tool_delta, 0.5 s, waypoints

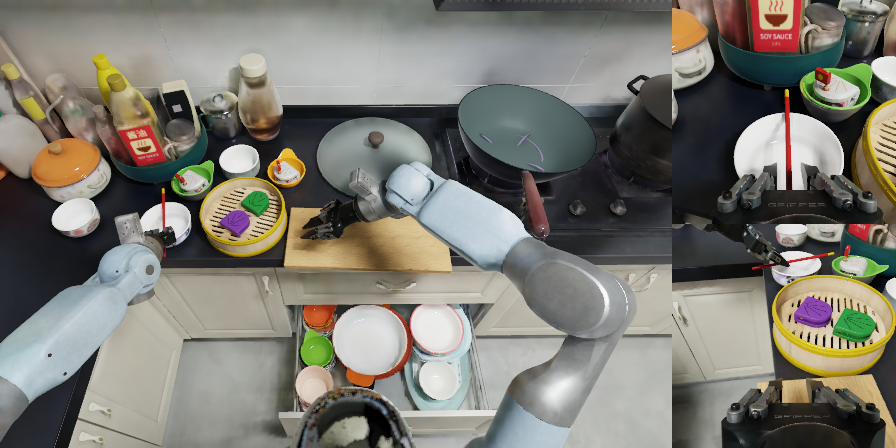R -73 795 539, -75 66 9, 12 0 99, 27. L -429 829 570, -20 64 74, 97 0 26, 26. Camera 891, 0 82 58, 100 0 0

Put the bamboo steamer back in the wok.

R551487555497502503501 L514495463497500503546
